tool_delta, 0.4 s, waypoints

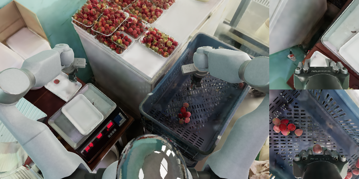R 293 1062 534, 5 100 7, -14 -6 99, 29. L -349 1072 607, -6 98 21, -2 21 -98, 49. Camera 1277, -2 90 44, 100 2 0

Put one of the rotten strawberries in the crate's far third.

R398613524494493500499 L633542435492520479501
